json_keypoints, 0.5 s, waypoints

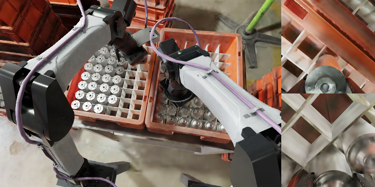R 299 -46 86, -1 0 -100, -71 -70 0, 34. L 425 94 128, 19 -31 -93, -77 -64 6, 34. Camera 94 -15 666, 33 15 -93, 17 -98 -10
{"right": {"points": [300.2, -45.7, 205.9, 318.9, -26.5, 85.8, 280.1, -64.5, 86.0]}, "left": {"points": [402.5, 131.1, 240.0, 404.6, 76.8, 129.7, 445.7, 111.0, 126.6]}}

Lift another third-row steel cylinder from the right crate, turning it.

{"right": {"points": [301.6, -45.7, 216.0, 319.4, -29.1, 96.9, 292.1, -55.9, 95.3]}, "left": {"points": [388.7, 133.7, 195.2, 404.0, 83.6, 85.6, 433.1, 107.9, 85.2]}}
